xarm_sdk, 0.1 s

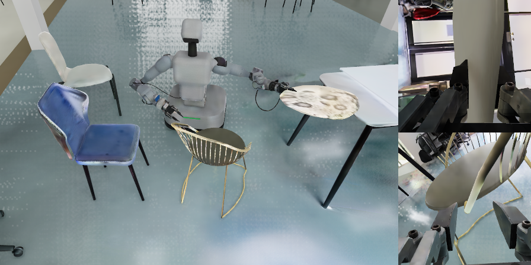R 455 -20 515, 48 84 -25, 72 -54 -43, 41. L 438 729 795, 70 68 22, -16 -14 98, 17. Camera 2007 307 1707, -76 -9 -64, -13 99 2
right.set_servo_cartesian([455.1, -20.0, 515.1, -119.6, -60.0, -3.5])
right.set_gripper_position(346)
left.set_servo_cartesian([437.6, 728.6, 795.4, 77.5, 0.6, 133.8])
left.set_gripper_position(144)

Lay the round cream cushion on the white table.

right.set_servo_cartesian([459.2, -16.9, 511.5, -122.2, -56.1, -1.3])
right.set_gripper_position(337)
left.set_servo_cartesian([418.5, 782.3, 798.1, 77.2, 0.2, 141.3])
left.set_gripper_position(0)
